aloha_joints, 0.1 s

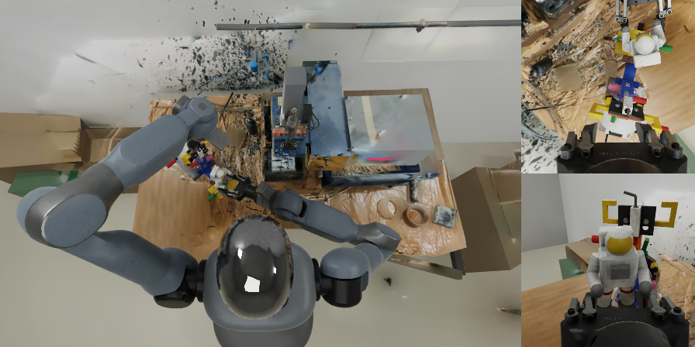R joints -35 53 -28 129 45 -37 10, 364 142 220, 44 81 -38, 88 -48 -1, 52. L joints 77 68 -60 -108 -44 11 64, 450 196 384, 28 19 -94, -82 57 -12, 55. Camera -16 -15 1283, 36 1 -93, -1 -100 -1
[1.342, 1.186, -1.043, -1.887, -0.775, 0.192, 1.110, 0.53, -0.602, 0.931, -0.482, 2.255, 0.790, -0.647, 0.178, 0.51]

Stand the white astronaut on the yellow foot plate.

[1.352, 1.185, -1.050, -1.887, -0.798, 0.185, 1.126, 0.54, -0.615, 0.980, -0.488, 2.240, 0.788, -0.667, 0.251, 0.31]
